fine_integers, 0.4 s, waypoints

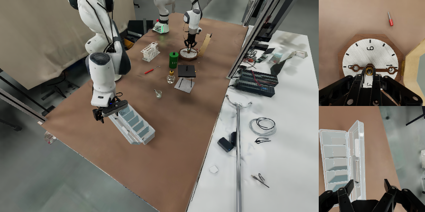R 438 -962 248, -8 -24 -97, -29 -92 26, 80. L 499 155 75, 0 0 -100, 99 13 0, 21. Camera 852 -1125 857, -29 49 -82, 88 48 -2
43770,-96235,24807,28523,-4313,-595,8047,49914,15483,7506,-20765,-23564,36,2124

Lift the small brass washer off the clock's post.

43787,-96219,24788,28521,-4312,-596,8033,49707,16410,9808,-20606,-23728,103,0
